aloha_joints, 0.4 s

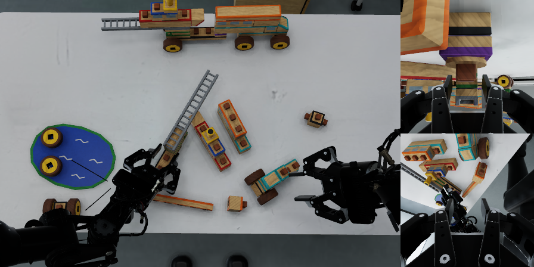R joints 134 -55 -73 113 -124 -23 27, 270 -172 217, 8 62 -78, -94 -22 -27, 46. L joints -45 29 12 -96 110 20 39, 375 101 42, 75 -43 -51, 49 87 0, 46. Camera 166 21 1005, 26 0 -97, -1 -100 0
[-0.777, 0.512, 0.213, -1.667, 1.917, 0.352, 0.683, 0.52, 2.339, -0.953, -1.282, 1.975, -2.166, -0.397, 0.468, 0.52]

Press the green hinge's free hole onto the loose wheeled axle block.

[-0.738, 0.458, 0.128, -1.579, 1.927, 0.301, 0.627, 0.48, 2.339, -0.953, -1.282, 1.975, -2.166, -0.397, 0.468, 0.53]
